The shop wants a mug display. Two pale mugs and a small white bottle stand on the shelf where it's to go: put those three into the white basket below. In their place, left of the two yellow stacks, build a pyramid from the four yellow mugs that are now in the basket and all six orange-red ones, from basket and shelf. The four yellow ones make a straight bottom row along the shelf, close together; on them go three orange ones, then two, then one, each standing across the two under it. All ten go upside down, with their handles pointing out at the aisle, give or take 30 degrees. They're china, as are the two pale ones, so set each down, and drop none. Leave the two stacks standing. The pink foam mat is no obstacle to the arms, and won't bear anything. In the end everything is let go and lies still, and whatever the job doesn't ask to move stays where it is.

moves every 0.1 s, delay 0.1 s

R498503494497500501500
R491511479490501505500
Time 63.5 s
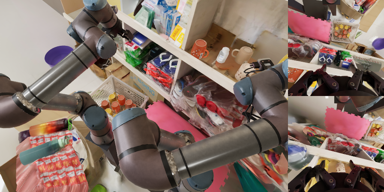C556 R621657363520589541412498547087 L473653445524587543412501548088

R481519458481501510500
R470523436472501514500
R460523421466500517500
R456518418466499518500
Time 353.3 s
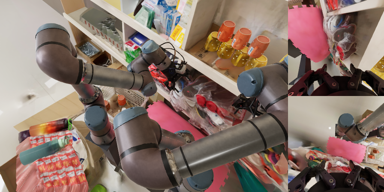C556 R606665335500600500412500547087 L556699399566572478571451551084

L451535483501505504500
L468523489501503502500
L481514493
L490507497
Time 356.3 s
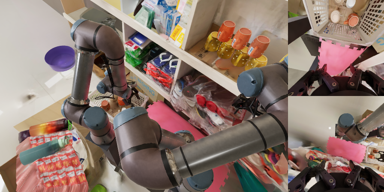C556 R606665335500600500412500547087 L487782422562568460543513589084

L483515494494494499500
L491508497497497499500
L496504498
L498502500
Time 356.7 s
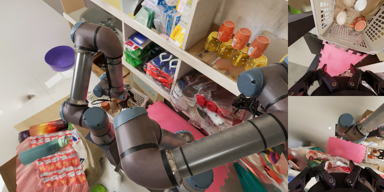C556 R606665335500600500412500547087 L482787420565564460538518591084

hold
hold
hold
hold
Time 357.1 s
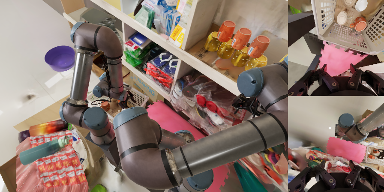C556 R606665335500600500412500547087 L481788420566564460537519591084

hold
L501505505
L502521518503500501500
L502545535506501502500
L501573553509502503500
L499600566512502504500
L499585554510502503500
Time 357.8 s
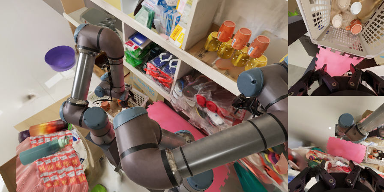C556 R606665335500600500412500547087 L482797427565566462537515591084

L496600555512502504500
L492609552512502504500
L489617548513502504500
L487613541512502504500
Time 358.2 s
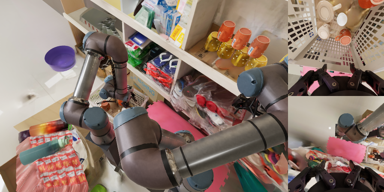C556 R606665335500600500412500547087 L481821441562572468539508592084

L488592529510501503500
L491563518507501502500
L494538510504500502500
L497520505
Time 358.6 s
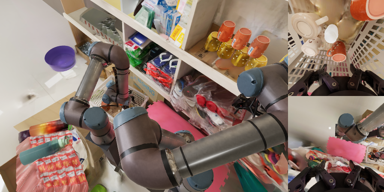C556 R606665335500600500412500547087 L478844449560576473540501592084

L499510502
L499504501
hold
hold
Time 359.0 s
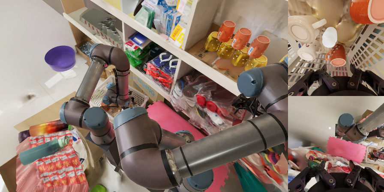C556 R606665335500600500412500547087 L477847450559577474539500592084

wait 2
L504507498
L511522496
L514530494
L512526495
L509519496
